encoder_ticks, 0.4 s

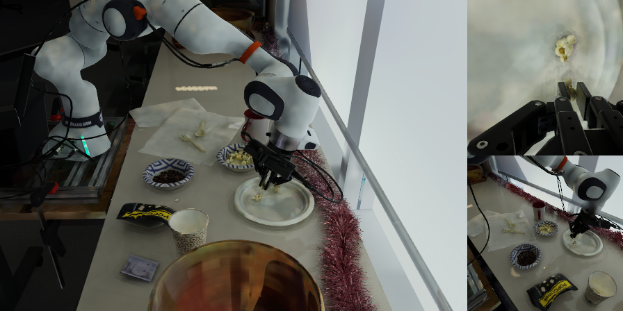R joints -30 47 1 -78 2 107 -84, 580 -309 34, -24 19 -95, -78 54 31, 15. Camera 463 -1282 738, 2 85 -53, 100 -3 0
1711,2584,2055,1165,2070,3270,1096,15

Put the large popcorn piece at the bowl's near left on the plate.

1716,2610,2052,1201,2056,3256,1089,15
